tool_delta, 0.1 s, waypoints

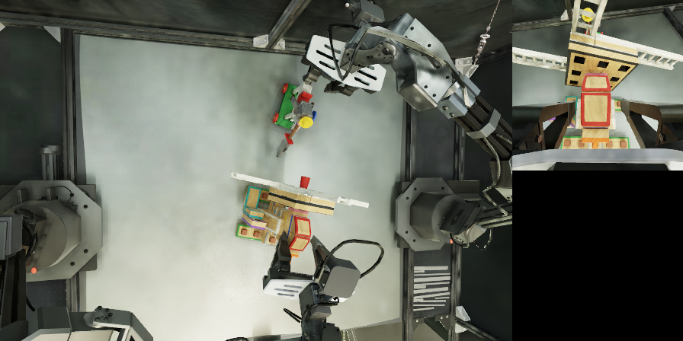R 272 563 158, 0 100 -1, -95 0 31, 38. L 213 525 -153, 17 71 68, 98 -2 -22, 53. Camera 711, 24 97 -4, 97 -24 0

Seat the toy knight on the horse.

R501500501500500501501 L498497531501500501501
